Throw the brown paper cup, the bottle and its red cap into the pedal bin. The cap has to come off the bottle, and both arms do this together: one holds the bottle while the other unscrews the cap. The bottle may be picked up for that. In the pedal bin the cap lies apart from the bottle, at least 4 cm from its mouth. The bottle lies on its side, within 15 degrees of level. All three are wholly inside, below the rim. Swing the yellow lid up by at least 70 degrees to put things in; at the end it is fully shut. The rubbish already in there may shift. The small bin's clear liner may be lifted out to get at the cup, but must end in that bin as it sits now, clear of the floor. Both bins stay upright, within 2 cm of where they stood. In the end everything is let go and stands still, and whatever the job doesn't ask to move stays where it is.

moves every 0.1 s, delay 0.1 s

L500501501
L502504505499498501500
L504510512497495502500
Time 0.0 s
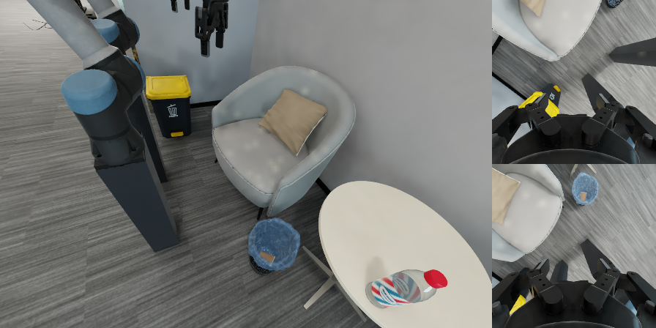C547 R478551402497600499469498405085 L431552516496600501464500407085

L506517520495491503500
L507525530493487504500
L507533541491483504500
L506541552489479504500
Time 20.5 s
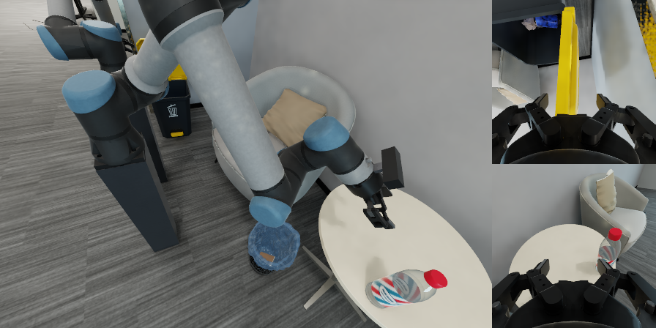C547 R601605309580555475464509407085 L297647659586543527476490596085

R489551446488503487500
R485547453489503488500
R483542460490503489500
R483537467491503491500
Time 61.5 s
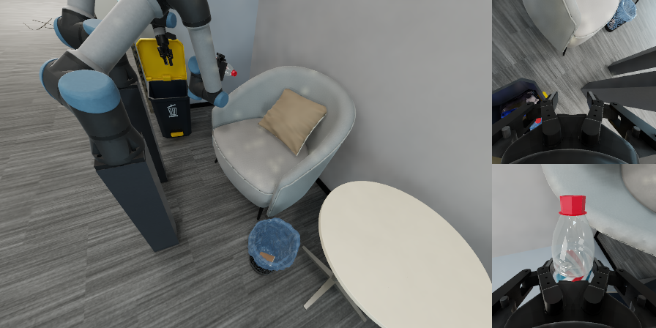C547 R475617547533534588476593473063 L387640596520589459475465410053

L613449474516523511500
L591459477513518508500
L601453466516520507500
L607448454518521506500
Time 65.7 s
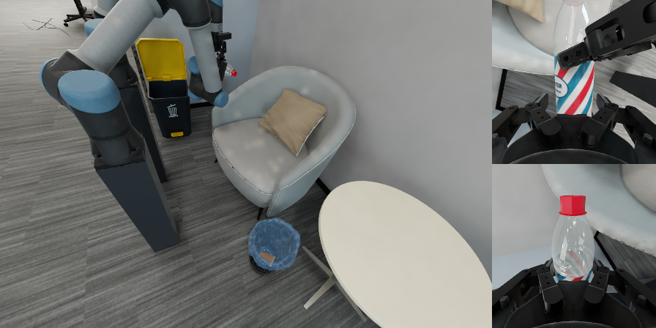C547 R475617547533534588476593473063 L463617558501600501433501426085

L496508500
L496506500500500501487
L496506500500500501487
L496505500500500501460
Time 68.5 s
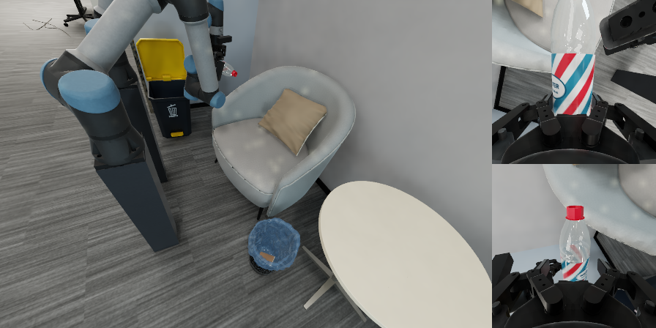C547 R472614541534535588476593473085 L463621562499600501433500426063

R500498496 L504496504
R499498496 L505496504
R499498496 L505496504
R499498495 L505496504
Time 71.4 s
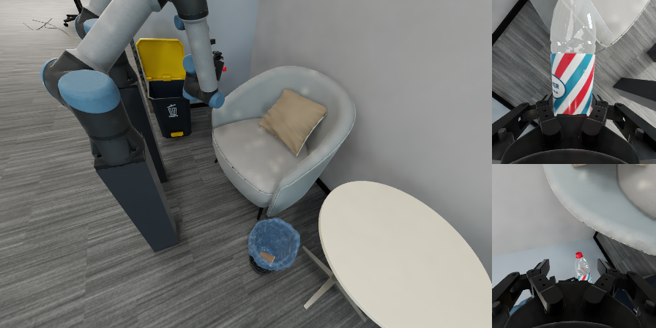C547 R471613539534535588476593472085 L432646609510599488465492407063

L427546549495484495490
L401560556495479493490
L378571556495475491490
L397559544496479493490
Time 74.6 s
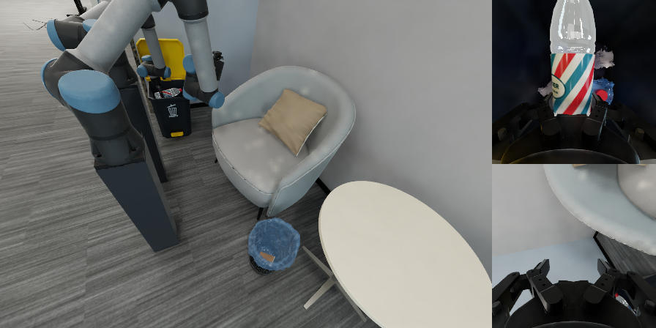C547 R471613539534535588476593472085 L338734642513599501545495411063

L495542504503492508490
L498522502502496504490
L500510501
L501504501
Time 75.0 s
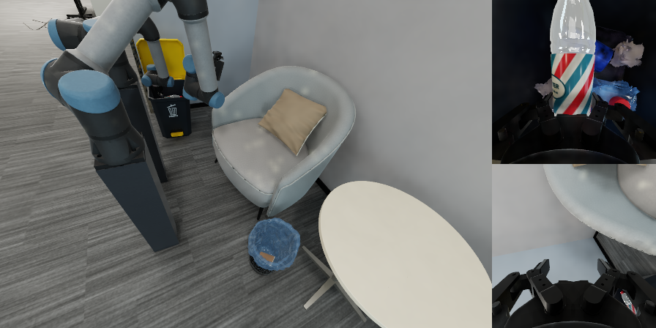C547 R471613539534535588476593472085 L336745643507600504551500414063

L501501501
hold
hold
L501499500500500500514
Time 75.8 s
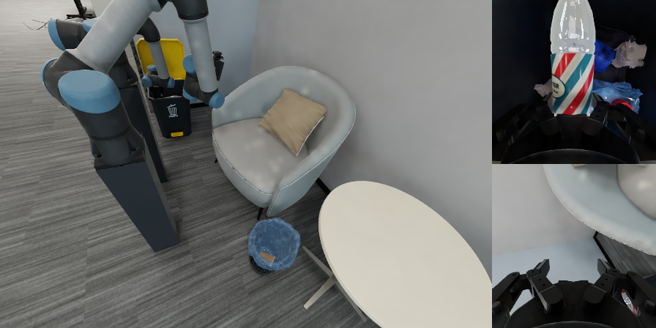C547 R471613539534535588476593472085 L336745643506600504551500414077

hold
hold
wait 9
L501489500500499499500
L505463499500497497500
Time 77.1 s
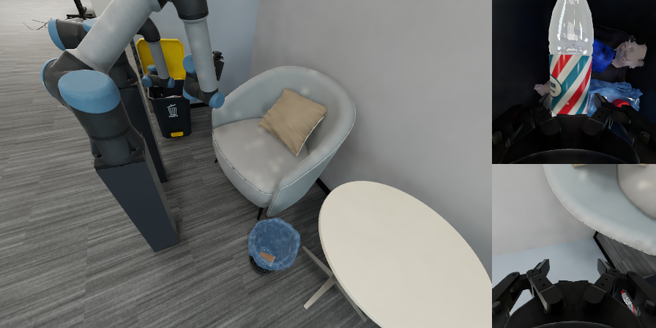C547 R471613539534535588476593472085 L336745643506600504551500414077

L510427495501494494500
L514393488501492490500
L516370479502490488500
L512394481502492490500
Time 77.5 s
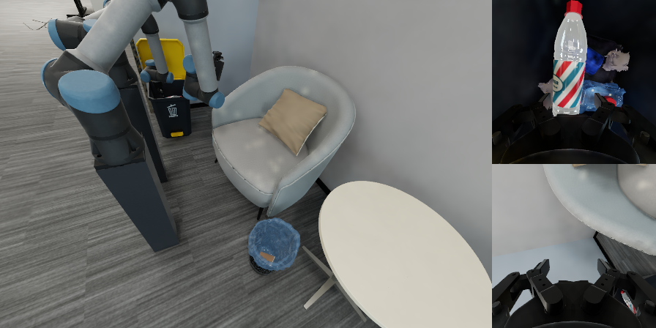C547 R471613539534535588476593472085 L339727641512599505555497417077

L511399476502492491500
L508420478501494493500
L506443483501496495500
L503463489501497496500
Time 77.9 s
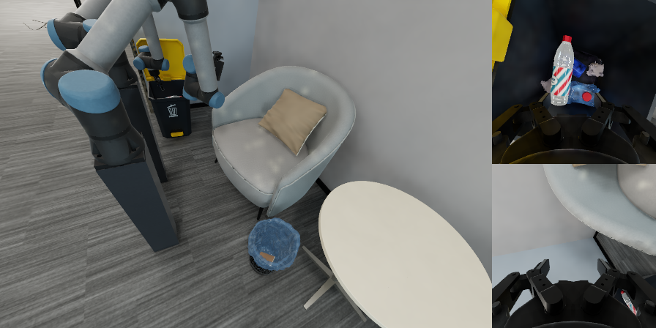C547 R471613539534535588476593472085 L342705635518598507560494420077

L501479495
L500489498
L499494500
L499496501
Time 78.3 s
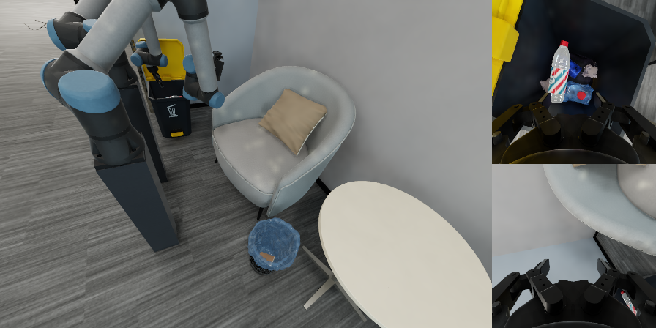C547 R471613539534535588476593472085 L343700633520598507561493421077

L499497502
L499498502
hold
hold
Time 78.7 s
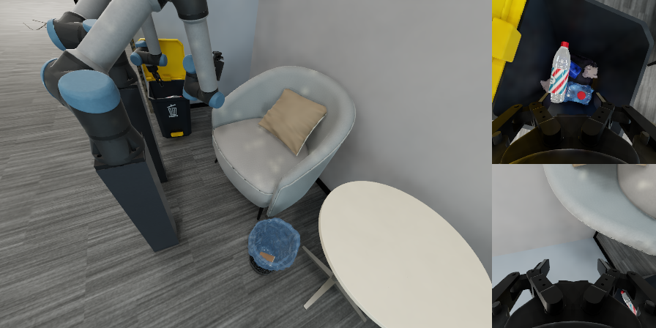C547 R471613539534535588476593472085 L342699634521598508561493421077

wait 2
R502501498
R508503495499501498500
R516507490498501496500
R527512483496501493500
R539516476494501490500
R550521467492501487500
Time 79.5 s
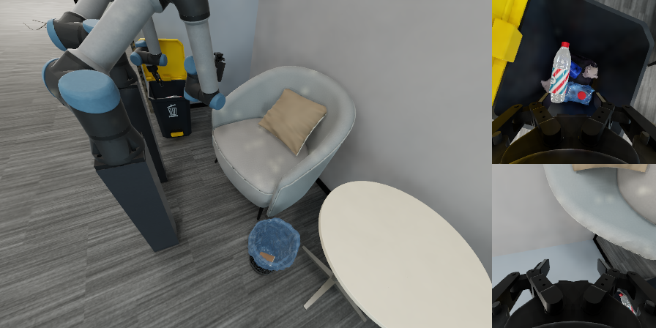C547 R476615537536535587479593471085 L342699634521598508561493421077

R560525459490502485500
R568529450488502482500
R575533441486502481500
R579536432484502479500
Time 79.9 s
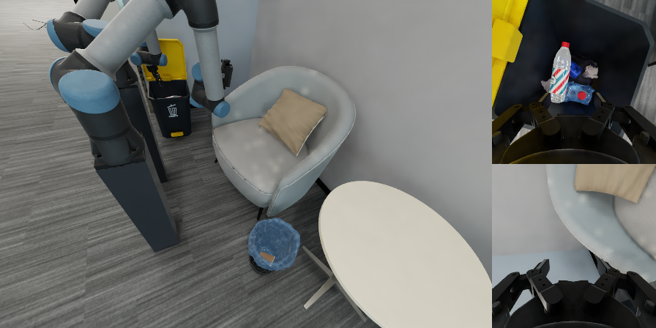C547 R491621527542537583491592463085 L342699634521598508561494421077

R582538423482501478500
R583540415481501477500
R582541407479501477500
R562532426484501482500
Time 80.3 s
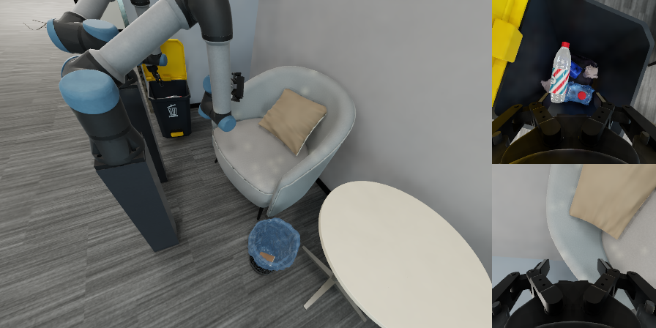C547 R511631508550540577508586450085 L342699634521598508561494421077

R560532421483501482500
R558533415482500482500
R560536403479500480500
R560539392476500479500
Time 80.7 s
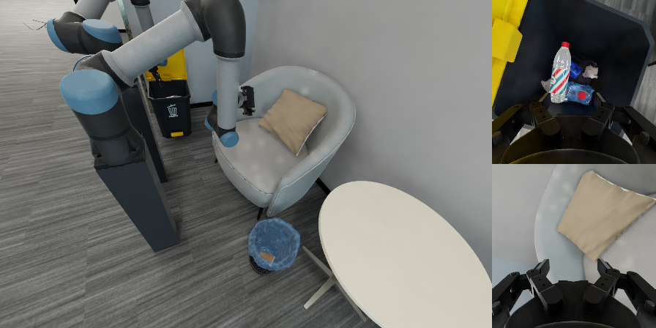C547 R526639489557543570520575438085 L342699634521598508561493421077

R545530414481500484500
R541530410480500484500
R537530407480499484500
R535532398478499483500
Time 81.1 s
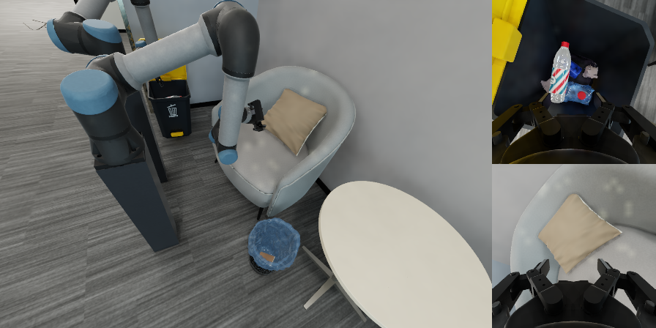C547 R538647466563545562530560426085 L342699634521598508561493421077

R532533391476499483500
R527533388475499483500
R522532389475499484500
R516530393476499485500
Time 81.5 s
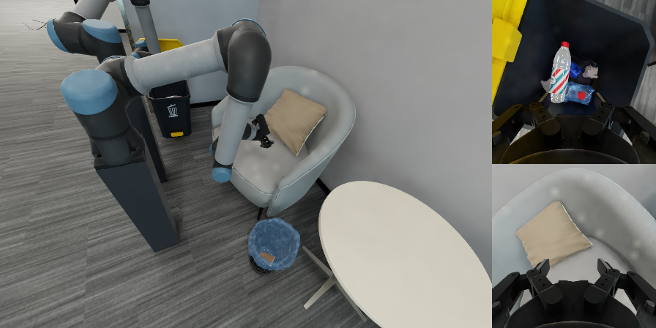C547 R546655440570547554538539416085 L342699634521598508561493421077

R511528399476499486500
R506525406478499488500
R502523413479499489500
R498520422481499490500
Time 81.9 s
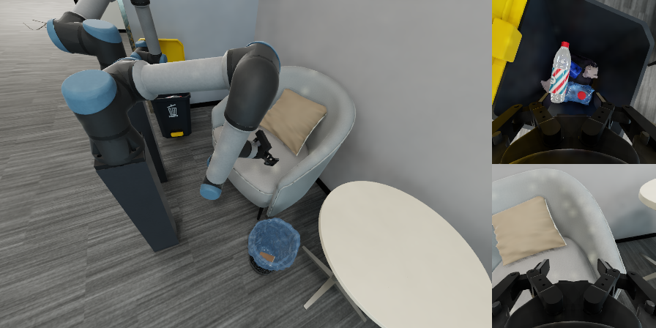C547 R549661416575549545542517411085 L342699634521598508561493421077

R496517431483499492500
R495514440485499493500
R495512451487499494500
R495509461490499495500
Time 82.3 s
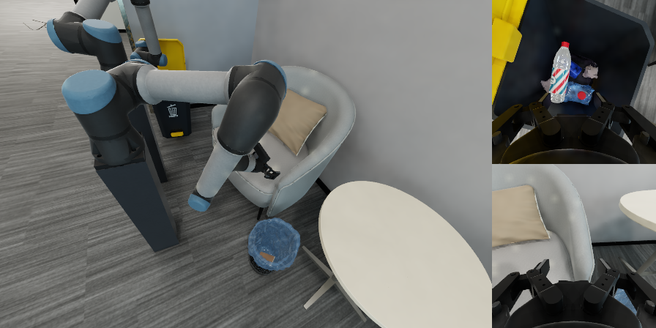C547 R549665400578549539544502410085 L342699634521598508561493421077

R496506472493500497500
R497504482495500498500
R498502490
R499501495
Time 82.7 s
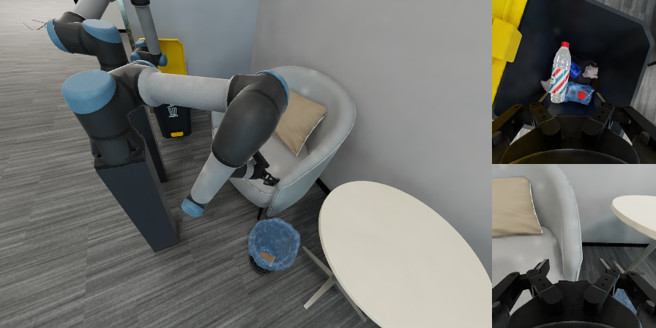C547 R548667394579549536544495410085 L342699634521598508561493421077

R499501497
hold
R500502498
R504507495499499501500
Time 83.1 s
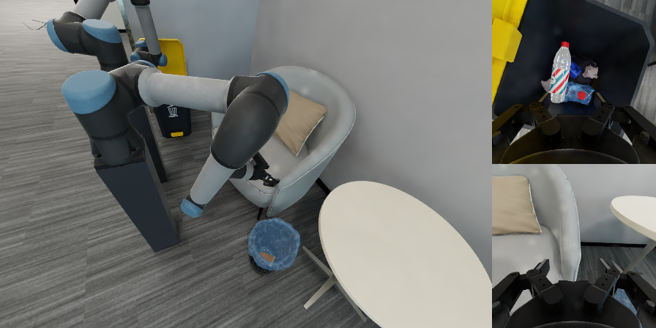C547 R548667393579549536544494410085 L342699634521598508561493421077

R509516490499498502500
R516527484497497503500
R522538477496496505500
R528548470495494506500
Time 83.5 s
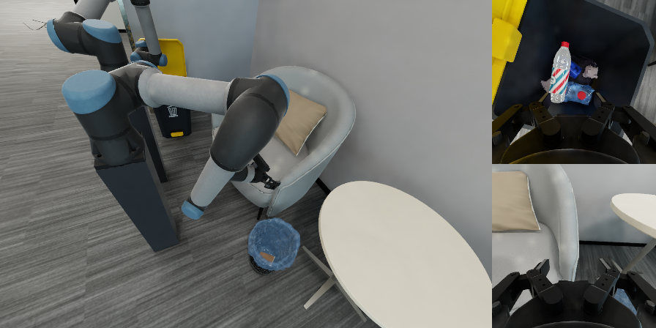C547 R550671390578551536546494411085 L342699634521598508561493421077

R532556463495493507500
R536562456495492508500
R538566450495491508500
R539569445496490508500
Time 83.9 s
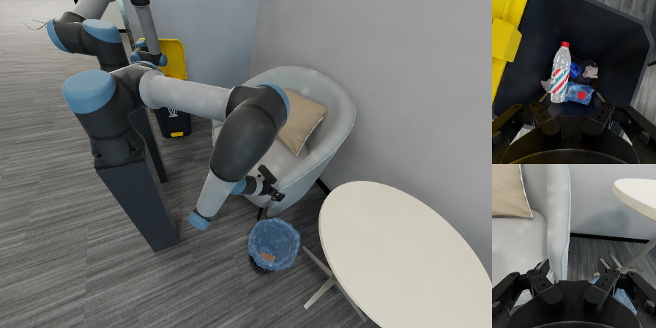C547 R558685381572558538551492414085 L342699634521598508561493421077

R539570441496489508500
R538569438497488508500
R536566435498487507500
R533562434499487506500
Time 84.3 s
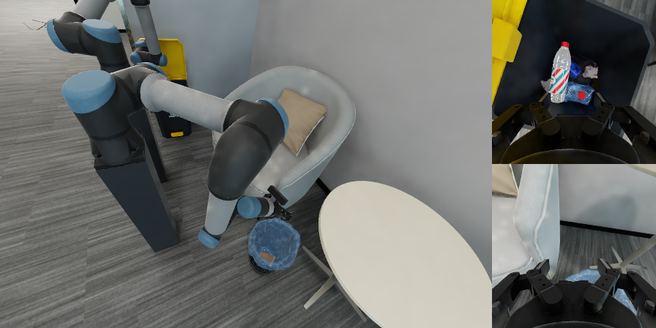C547 R567702367564564542559493420085 L342699634521598508561493421077

R530556433500487505500
R527551434501488504500
R523545436502488503500
R520539439503489503500
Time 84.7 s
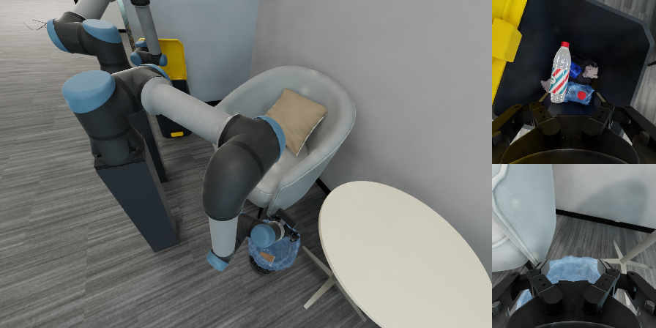C547 R574716351557567549568496427085 L342699634521598508561493421077

R517533443503490502500
R514527447504491501500
R511521453504493500500
R508516460503494500500
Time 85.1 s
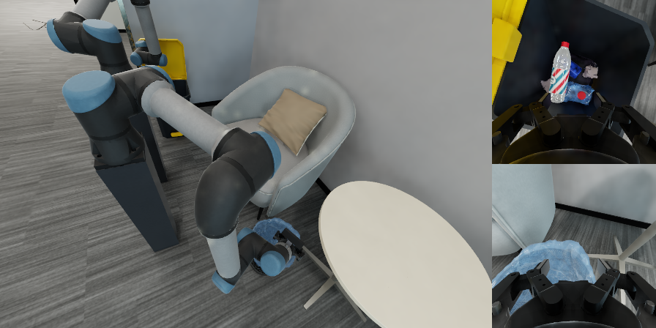C547 R578724337551566555574499433085 L342699634521598508561493421077

R506512468503495500500
R504508477502497500500
R503504486
R503502492
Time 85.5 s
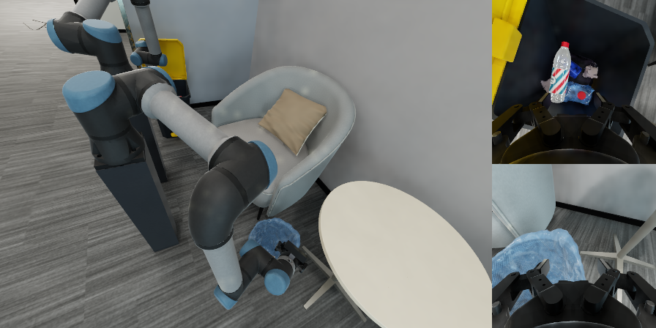C547 R579727330549565558576500435085 L342699634521598508561493421077

R502500496
R502500498
hold
hold
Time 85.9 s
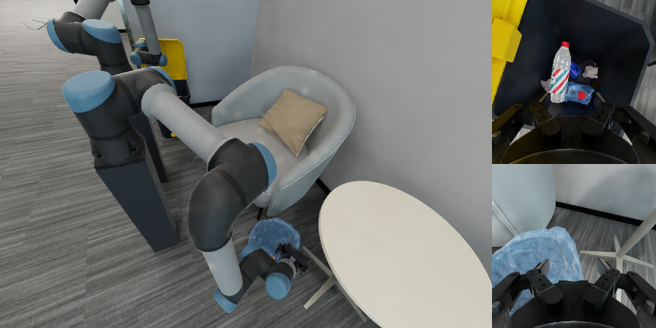C547 R580727329549565558576500435085 L342699634521598508561493421077

hold
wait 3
R500505502500498500500
R501510502500497500500
R502515503500496500495
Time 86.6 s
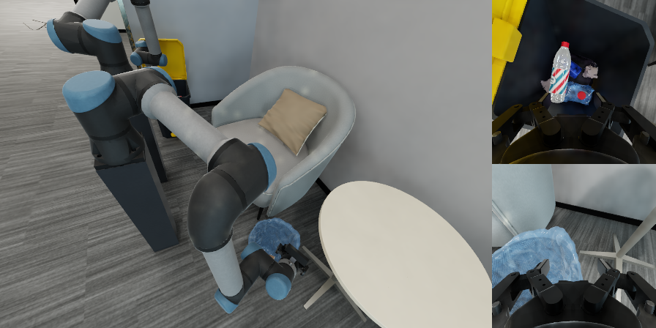C547 R580728329549565559577500436085 L342699634521598508561493421077

R502518504500495500495
R502519504500494500493
R502520504500494500490
R502521504500494500492
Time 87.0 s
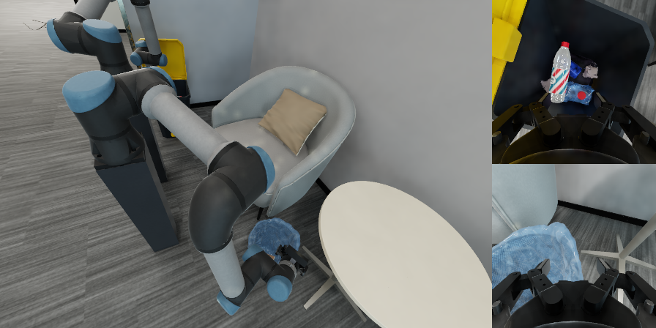C547 R580732330546565561579500439080 L342699634521598508561493421077

R503521504500494500495
R503521504500494500493
R503521504500494500500
R502519504500495500495
